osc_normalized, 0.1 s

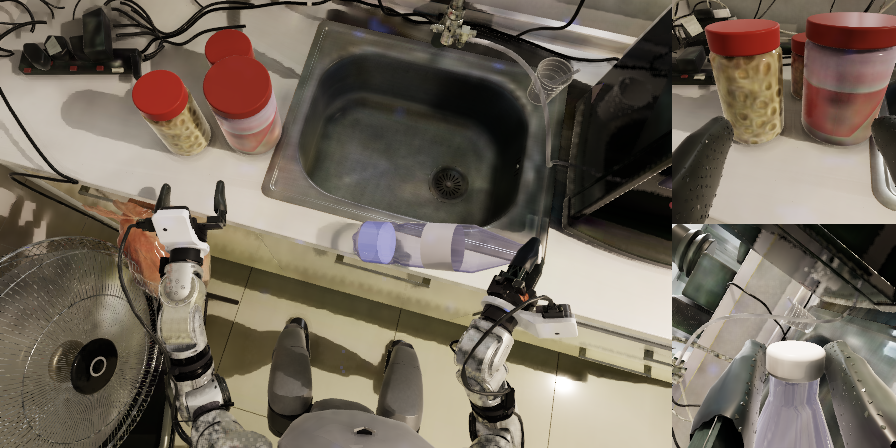R 310 -246 176, 86 -52 -3, -31 -47 -83, 28. L 387 295 137, 99 12 -7, 12 -99 0, 78. Camera 149 40 786, 29 2 -96, 8 -100 0

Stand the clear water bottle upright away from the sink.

[0.004, -0.012, 0.081, -0.102, 0.002, 0.017, 1.00, 0.000, 0.000, 0.000, 0.000, 0.000, 0.000, -1.00]
